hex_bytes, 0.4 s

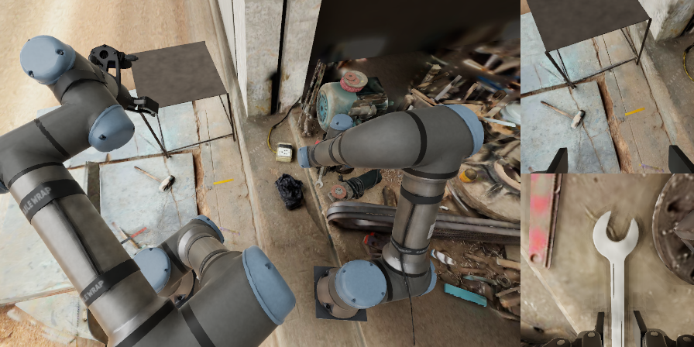R 297 1052 619, -3 100 -9, 95 0 -30, 28. L -324 558 512, 3 89 46, 100 -1 -6, 87. Camera 1073, 1 87 50, 100 -2 0

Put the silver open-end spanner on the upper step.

80180281A800800800AD280080080080080080001B
